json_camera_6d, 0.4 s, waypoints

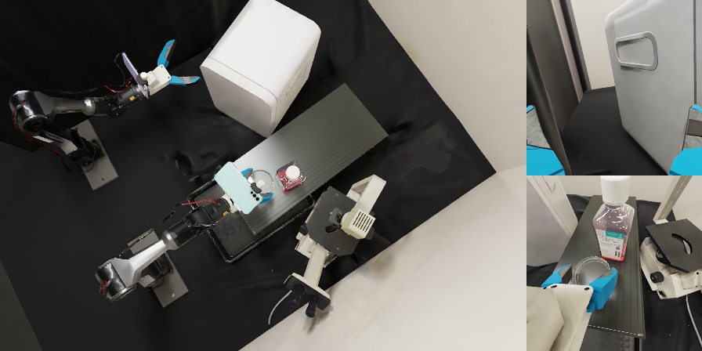R -9 26 1111, 59 -31 75, 59 79 -14, 96. L -260 -411 1140, 83 -55 8, 55 84 3, 141. Camera 1291, 0 -17 -99
{"right": {"position": [-0.009, 0.026, 1.111], "rotation": [0.553, -0.523, -0.648, 0.592, 0.795, -0.136], "gripper": 0.096}, "left": {"position": [-0.260, -0.411, 1.140], "rotation": [0.083, -0.018, -0.996, 0.548, 0.836, 0.030], "gripper": 0.141}}

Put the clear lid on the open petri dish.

{"right": {"position": [-0.012, 0.025, 1.111], "rotation": [0.540, -0.521, -0.661, 0.596, 0.791, -0.136], "gripper": 0.091}, "left": {"position": [-0.260, -0.411, 1.139], "rotation": [0.083, -0.018, -0.996, 0.548, 0.836, 0.030], "gripper": 0.141}}
